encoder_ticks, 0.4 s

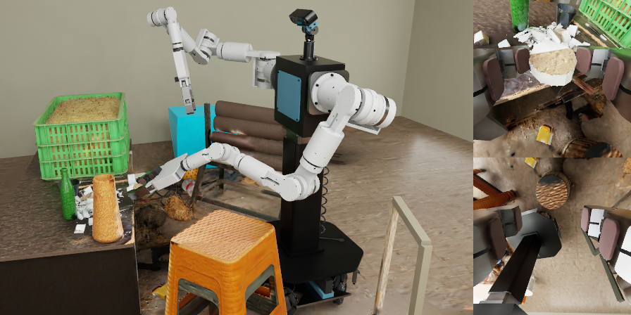R joints 2 45 42 -77 97 133 58, 395 -401 381, -14 18 -97, -34 -93 -12, 101. L joints -109 -106 148 -78 15 45 -42, 709 -159 121, 65 -57 -50, -56 -81 19, 63. Torso joints 24. Base. Camera 890 1699 926, -31 -89 -34, -95 33 0
2067,2562,2525,1177,3153,3556,2704,101,803,845,3733,1164,2217,2558,1572,63,24,0,0,2048

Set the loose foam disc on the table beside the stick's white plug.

2026,2589,2537,1351,3133,3502,2753,101,836,868,3693,1066,2145,2540,1479,62,24,0,0,2048
